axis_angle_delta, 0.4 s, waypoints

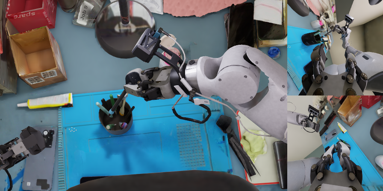R 396 27 219, 5 88 -47, 77 -34 -55, 8. L 289 228 217, 50 -87 4, -19 -7 98, 59. Camera 189 1 1022, 23 -1 -97, -4 -100 0

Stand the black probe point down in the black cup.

right position: -0.9 1.9 0.2; rotation: -0.65 -0.63 0.42 12.2; gripper: 0.0
left position: 0.0 0.0 0.0; rotation: 0.54 0.83 0.09 0.1; gripper: 6.0
